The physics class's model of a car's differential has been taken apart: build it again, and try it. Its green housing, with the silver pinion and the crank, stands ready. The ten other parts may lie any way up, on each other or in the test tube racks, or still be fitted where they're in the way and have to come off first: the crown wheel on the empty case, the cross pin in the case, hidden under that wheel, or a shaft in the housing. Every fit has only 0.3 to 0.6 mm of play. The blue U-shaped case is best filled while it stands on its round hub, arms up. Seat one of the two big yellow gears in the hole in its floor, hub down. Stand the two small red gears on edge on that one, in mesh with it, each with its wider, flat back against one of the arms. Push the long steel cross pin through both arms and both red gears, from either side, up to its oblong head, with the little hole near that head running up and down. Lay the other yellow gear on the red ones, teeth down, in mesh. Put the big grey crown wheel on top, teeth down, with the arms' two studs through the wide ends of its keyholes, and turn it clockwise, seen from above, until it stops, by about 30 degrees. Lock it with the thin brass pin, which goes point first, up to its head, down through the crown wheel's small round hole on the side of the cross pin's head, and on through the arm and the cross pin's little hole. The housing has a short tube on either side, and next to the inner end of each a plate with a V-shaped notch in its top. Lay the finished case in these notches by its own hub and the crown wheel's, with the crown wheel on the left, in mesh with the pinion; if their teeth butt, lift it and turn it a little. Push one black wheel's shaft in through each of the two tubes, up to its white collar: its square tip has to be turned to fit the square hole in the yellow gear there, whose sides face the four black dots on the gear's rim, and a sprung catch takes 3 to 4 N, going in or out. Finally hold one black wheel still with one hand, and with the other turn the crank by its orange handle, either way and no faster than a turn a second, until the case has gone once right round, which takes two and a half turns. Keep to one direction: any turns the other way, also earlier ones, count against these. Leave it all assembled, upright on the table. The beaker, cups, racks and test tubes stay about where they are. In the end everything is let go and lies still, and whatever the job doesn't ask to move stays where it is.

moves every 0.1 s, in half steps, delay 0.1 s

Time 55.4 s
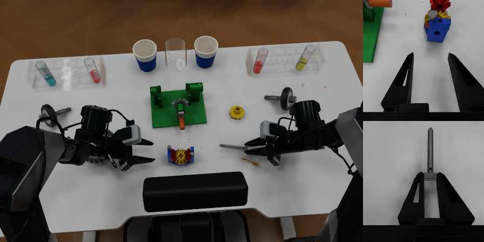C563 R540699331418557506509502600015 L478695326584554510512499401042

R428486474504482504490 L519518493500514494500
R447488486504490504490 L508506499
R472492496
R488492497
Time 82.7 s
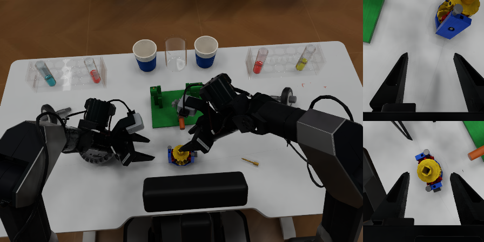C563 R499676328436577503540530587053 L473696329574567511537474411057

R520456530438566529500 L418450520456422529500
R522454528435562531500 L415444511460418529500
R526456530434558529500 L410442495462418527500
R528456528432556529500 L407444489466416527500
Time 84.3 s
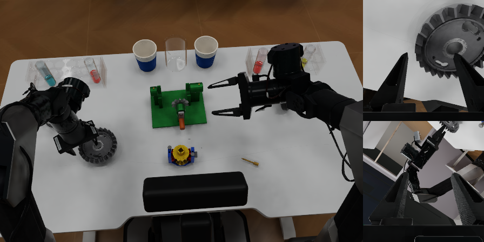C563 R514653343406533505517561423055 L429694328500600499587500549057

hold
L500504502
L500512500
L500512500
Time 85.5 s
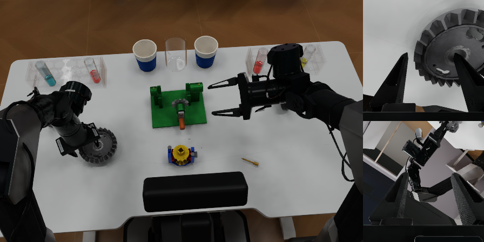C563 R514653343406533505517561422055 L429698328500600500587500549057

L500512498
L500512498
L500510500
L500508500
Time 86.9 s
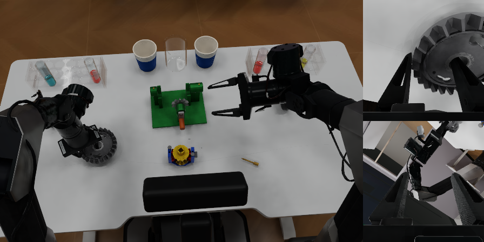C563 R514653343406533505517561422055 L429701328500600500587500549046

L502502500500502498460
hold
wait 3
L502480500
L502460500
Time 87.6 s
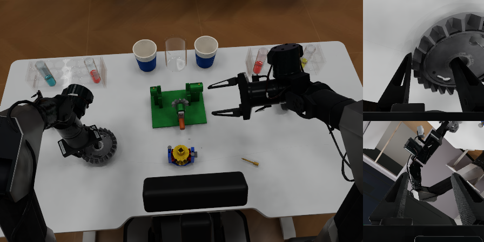C563 R514653343406533505517561422055 L429701328500600500587500549046

L511456513506506496490
L522460528515514493490
L546470548527530486490
L565478563538542481490
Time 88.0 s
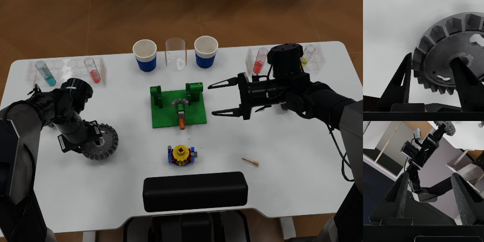C563 R514653343406533505517561422055 L432696331504600503591495542046

L579474568544548479490
L585470565546552479490
L590462559548554480490
L590454555550552482490
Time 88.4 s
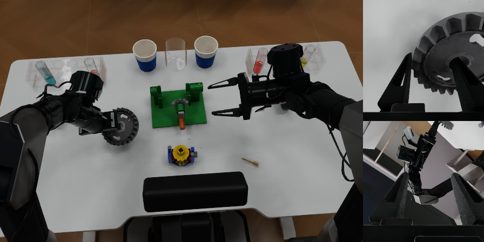C563 R514653343406533505517561422055 L448692344524593526597474502046

L591446547551552484490
L593440539553554484490
L592434529555552484490
L589430521557550486490
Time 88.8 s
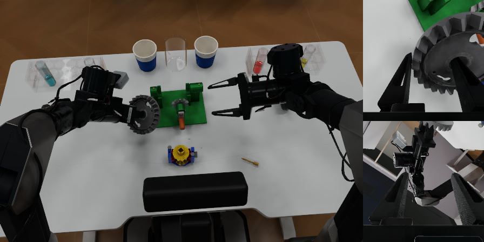C563 R514653343406533505517561422055 L466684353548577542585471456046

L587426511559550489490
L586422503559548489490
L583418492559546489490
L579416486561546489490
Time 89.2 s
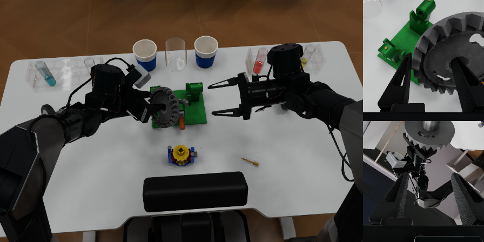C563 R514653343406533505517561422055 L483671356570554548561491421046

L576416478563544489490
L570418471561540489490
L558432470551532490490
L550442476543524491490
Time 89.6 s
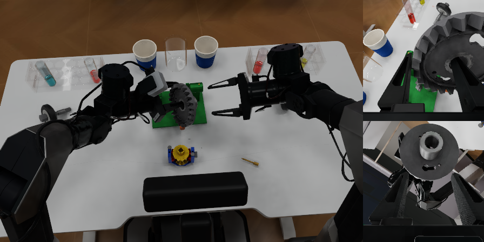C563 R514653343406533505517561422055 L498658352586530541535524409046

L537466491525512494490
L530484500508504497490
L518488505
L508488503
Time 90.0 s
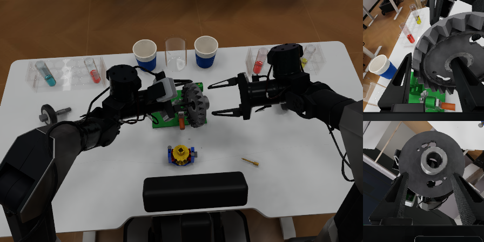C563 R514653343406533505517561422055 L505654350590523537527536411046

L502484500
L500484500
L500484500
L500484500
L500484500
L500488500
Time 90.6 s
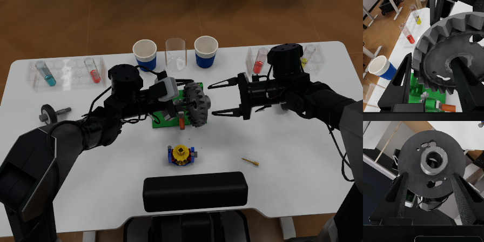C563 R514653343406533505517561422055 L505653350590522537528536411046

L500494500
hold
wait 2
R488508499
R474514500
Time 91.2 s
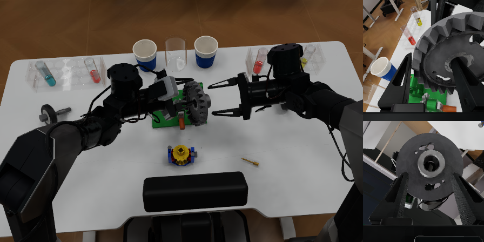C563 R514653344406532505517561422055 L505652350590522537528537411046

R466518499
R464518495
R472512496
R480508496
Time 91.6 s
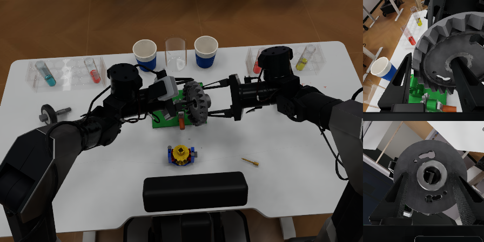C563 R509656344406532506516561422055 L505652350590522537528537411046

R488502497
R494500498
R496500498
R496500498
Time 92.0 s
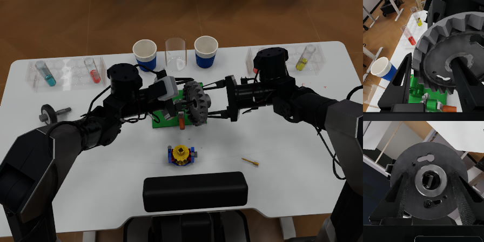C563 R508657344406532505516561422055 L505652350590522537528537411046

R496500498
R496500498
hold
R498500498500498500460
R500500500500500500460
R500500500500500498460
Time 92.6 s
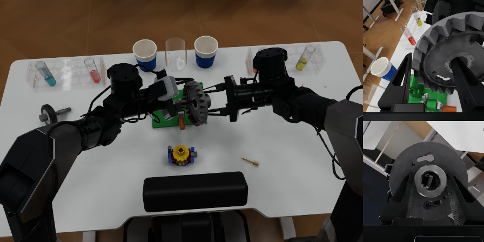C563 R507657344406532505517561422038 L505652350590522537528537411046

R500500498500498500465
R500500498500500500465
R500502500500500500465
hold
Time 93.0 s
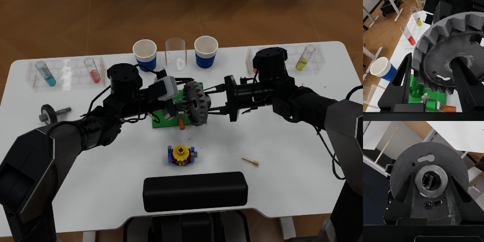C563 R507657344406533505517561422035 L505652350590522537528537411046

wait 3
L500500500500500500514
L500500500500500500508
L500500500500500500506
hold
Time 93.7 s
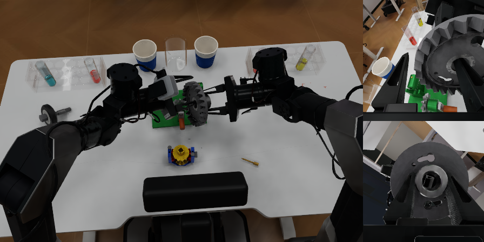C563 R507657344406533505517560422035 L505652350590521538529537412055

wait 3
L494502496
L488500495
L479496490
L471494492
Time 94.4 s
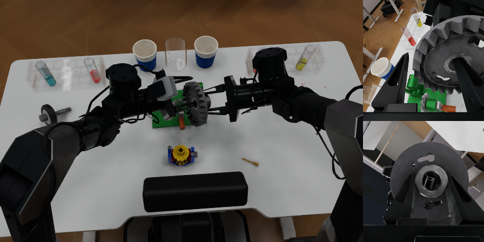C563 R507657344406533505517560422035 L505651349590521537528537411055

L461492489
L455492486
L455510483496500506500
L459530481493502510500
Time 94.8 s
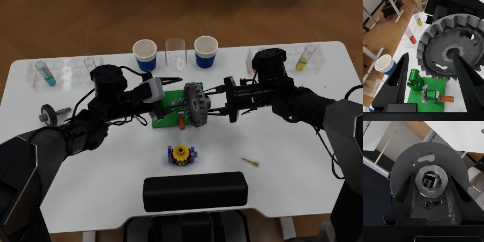C563 R507658344406533505517560422035 L498649346591521537527538411055

L460566469485506515490
L459590459478510520490
L456610446470514522494
L455618438468514522500
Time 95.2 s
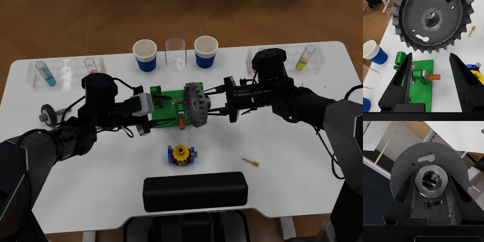C563 R507658344406533505517560422035 L490661339590533528517532407045

L458626443464512519500
L464630447463510515500
L475618464467506512500
L484606475471502510500
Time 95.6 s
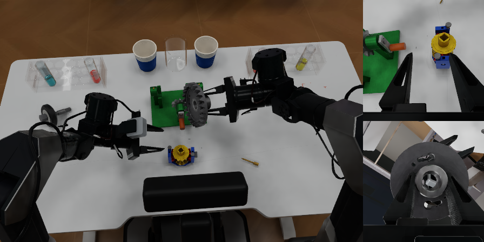C563 R507658344406533505517560422035 L484684328587547511505514401045

L489576483481502507500
L491554485486502505500
L494528494492500501500
L496514496
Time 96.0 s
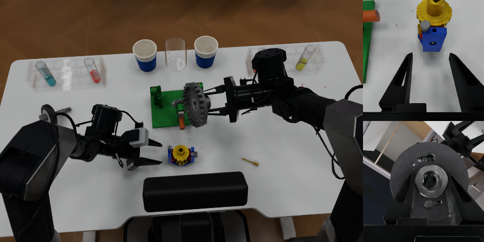C563 R507658344406533505517560422035 L482697325586551504503502400045

L496508498
L496506498
L496506500
L496506498
L498504498
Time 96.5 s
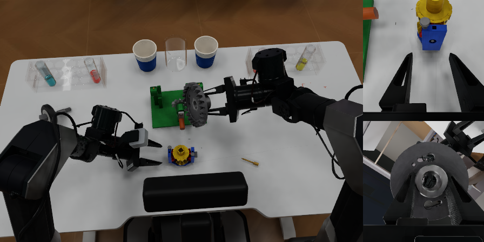C563 R507658344406533505517560422035 L482697325586551503503501400045

hold
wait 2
L512508499
L526514498498502498500
L532518496
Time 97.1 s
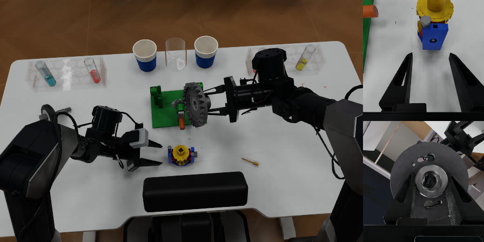C563 R507658344406533505517560422035 L483698325586551504504501400045

L532520496
L524514498
L518510495
L510504499
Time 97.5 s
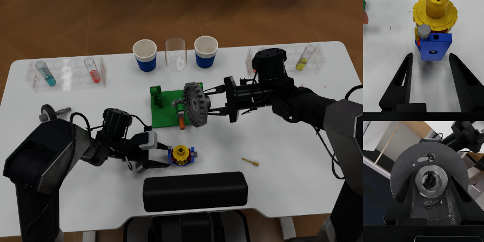C563 R507658344406533505517560422035 L488701325586550502503500400045

L504500498
hold
hold
L502500500500500500460
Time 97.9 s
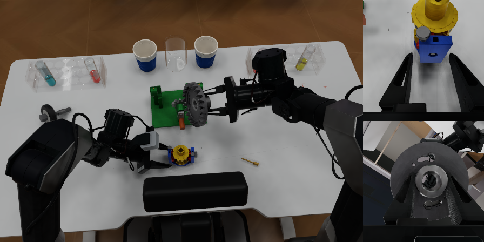C563 R507658344406533505517560422035 L488702325586550502502500400045

L502498500500500500460
L502500500500500500471
L502500500500502500474
L502500498500502500474
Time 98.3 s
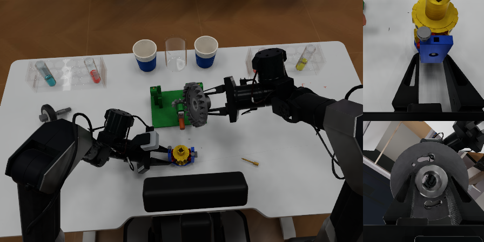C563 R507658344406533505517560422035 L488702325586550502502500400028

L500500498500500500474
hold
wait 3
R505504492516494495490
R507508483533488490490
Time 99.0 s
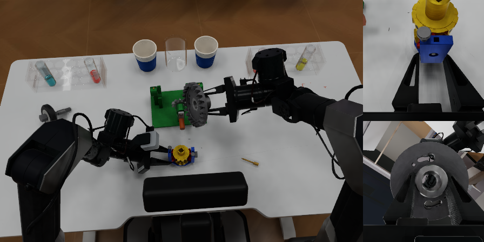C563 R507658344406534505518562424035 L489702325586550502502500400028

R510518469552478482490
R511526457566470477490
R508530452572462473490
R504532452576456472490
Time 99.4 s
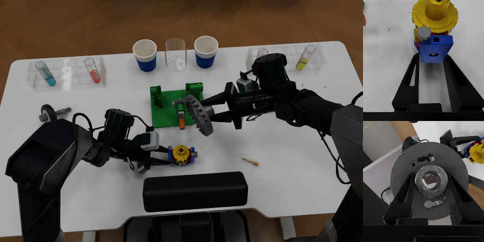C563 R510661338410544505539584462035 L489702325586550502502500400028

R495532458574452472490
R489532461574450472490
R476532468574448472490
R468530471572446471490
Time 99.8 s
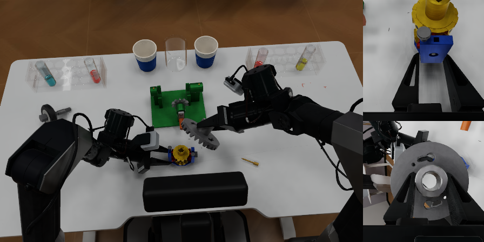C563 R509668332420559506558576530035 L489702325586550502502500400028

R456530475571444469490
R448530478571442469490
R448528478564444473490
R452528478556450474490
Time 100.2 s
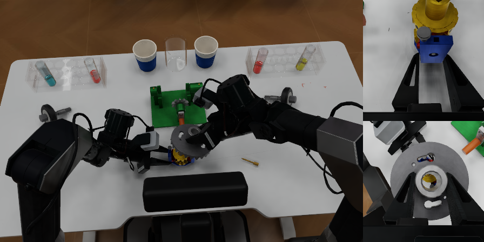C563 R501673328430571511546532583035 L489702325586550502502500400028

R463526483540462479490
R471526484527472486490
R487534491515488491490
R494540494
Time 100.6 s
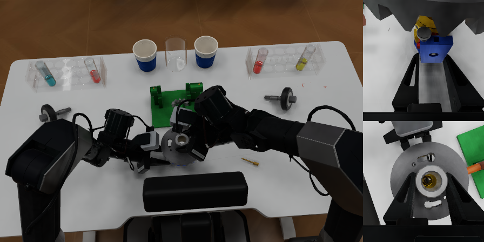C563 R495676326436575515526503596035 L489702325586550502502500400028

R500532494
R502518496
R500506498
R500504498
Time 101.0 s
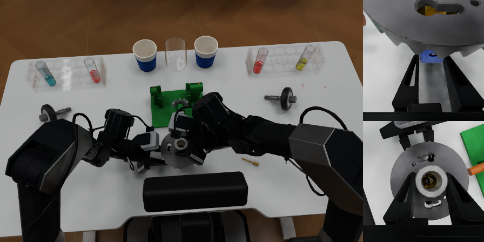C563 R494681325437576516525501597035 L489702325586550502502500400028

R500504498
R500504498
R500504498
hold
R500506500498498500490
R502508502
R502508502
R502508502
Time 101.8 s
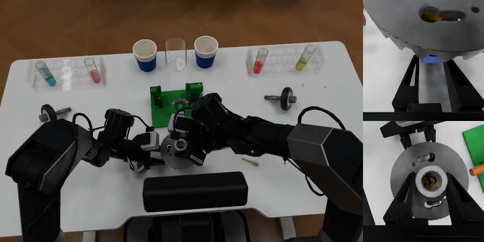C563 R494682325437576515524501597035 L489702325586550502502500400028

R502508502
R502508502500498500490
R502508502
R502506504
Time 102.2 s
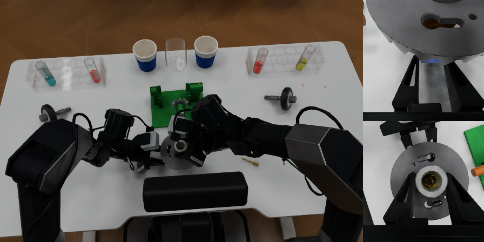C563 R494683325437576515523501597035 L489702325586550502502500400028

R504504504
R504504504
R504506504
R504506504
